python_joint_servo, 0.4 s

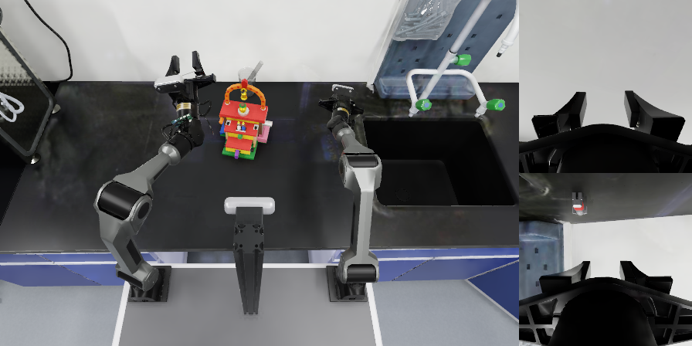R joints 0 138 -99 49 -18 -40, 656 -351 127, 91 -25 -34, 26 96 0, 38. L joints -24 102 -75 -35 -52 17, 509 172 434, 92 6 38, 5 96 -28, 48. Camera -199 -12 1038, 50 -2 -87, -1 -100 2
right.servo_j([0.007, 2.407, -1.734, 0.853, -0.319, -0.706])
right.gripper.move(0.038)
left.servo_j([-0.427, 1.780, -1.307, -0.605, -0.908, 0.291])
left.gripper.move(0.048)

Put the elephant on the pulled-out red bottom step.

right.servo_j([-0.035, 2.497, -1.793, 0.767, -0.368, -0.602])
left.servo_j([-0.377, 1.724, -1.358, -0.577, -0.868, 0.310])
